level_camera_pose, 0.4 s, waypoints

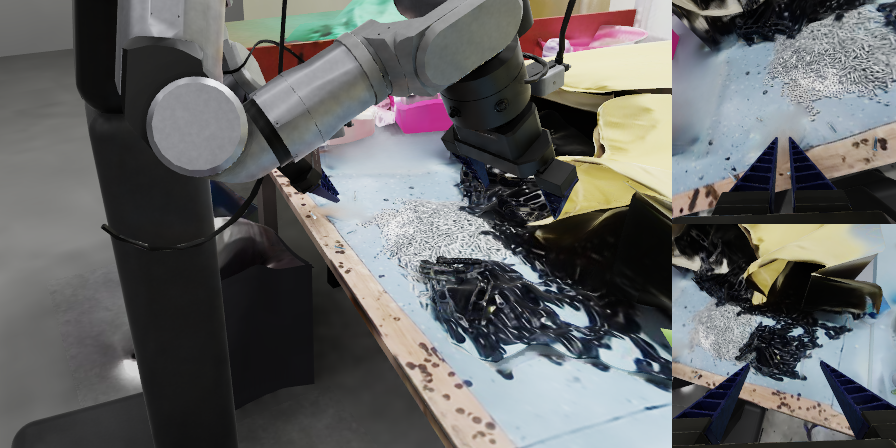R 228 341 670, 45 81 36, 62 0 -78, 103. L 0 516 1015, 65 73 21, 9 21 -97, 17. Camera 556, 0 50 87, 100 0 0
R557585418545581536562500422103 L500629504565573521509521403017

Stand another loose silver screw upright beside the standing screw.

L502628481529595513485518403018
